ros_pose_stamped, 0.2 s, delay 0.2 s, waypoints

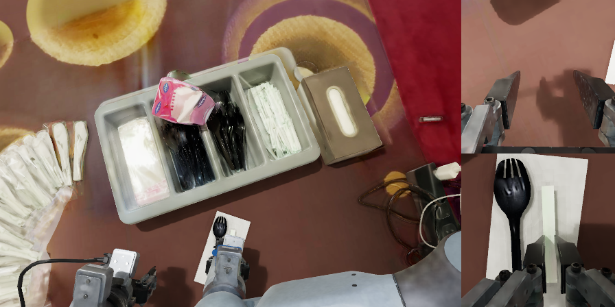R 279 13 25, 28 -11 -96, -35 -94 0, 10. L 290 200 122, 25 -9 -96, -34 -94 0, 49. Camera 330 1 782, 25 -5 -97, -20 -98 0
right_pose: {position: {x: 0.2790, y: 0.0125, z: 0.0253}, orientation: {x: 0.973, y: -0.175, z: 0.147, w: 0.028}}
right_gripper: {position: 0.0098}
left_pose: {position: {x: 0.2903, y: 0.2002, z: 0.1222}, orientation: {x: 0.976, y: -0.173, z: 0.131, w: 0.022}}
left_gripper: {position: 0.0493}

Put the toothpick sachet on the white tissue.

right_pose: {position: {x: 0.2774, y: 0.0149, z: 0.0173}, orientation: {x: 0.974, y: -0.175, z: 0.145, w: 0.028}}
right_gripper: {position: 0.0000}
left_pose: {position: {x: 0.2904, y: 0.2009, z: 0.1222}, orientation: {x: 0.977, y: -0.168, z: 0.132, w: 0.023}}
left_gripper: {position: 0.0502}
